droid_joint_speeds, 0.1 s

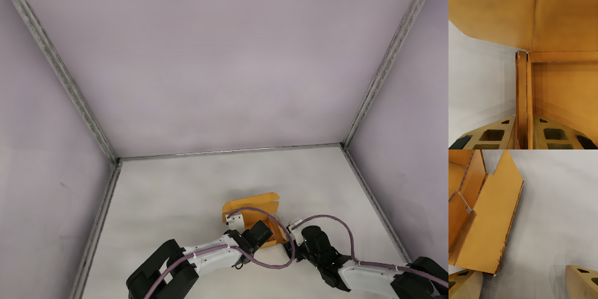R joints 27 82 17 21 8 -5, 290 -188 25, 70 19 -69, 39 -91 15, 60. L joints -55 112 68 -28 -31 -58, 298 27 35, 56 8 -83, 14 -99 0, 9. Camera -41 63 884, 68 -2 -73, -7 -100 -3

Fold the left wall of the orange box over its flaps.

[-0.09, -0.04, -0.07, 0.03, -0.08, 0.19, 0.33, 0.00, 0.00, 0.00, 0.00, 0.00, 0.00, 0.93]
